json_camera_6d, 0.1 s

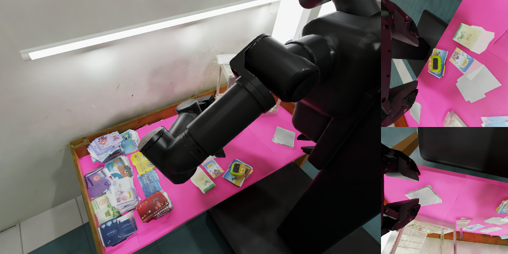R 531 79 1131, -53 7 84, -47 -85 -23, 44. L 156 93 970, 47 71 52, 34 -69 64, 82. Camera 919, 0 -68 -73
{"right": {"position": [0.531, 0.079, 1.131], "rotation": [-0.702, 0.522, -0.485, -0.474, -0.850, -0.229], "gripper": 0.044}, "left": {"position": [0.156, 0.093, 0.970], "rotation": [-0.816, 0.125, 0.565, 0.339, -0.688, 0.642], "gripper": 0.082}}

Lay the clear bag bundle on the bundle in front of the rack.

{"right": {"position": [0.535, 0.071, 1.118], "rotation": [-0.702, 0.522, -0.484, -0.475, -0.850, -0.228], "gripper": 0.045}, "left": {"position": [0.156, 0.093, 0.970], "rotation": [-0.816, 0.125, 0.564, 0.339, -0.687, 0.643], "gripper": 0.082}}
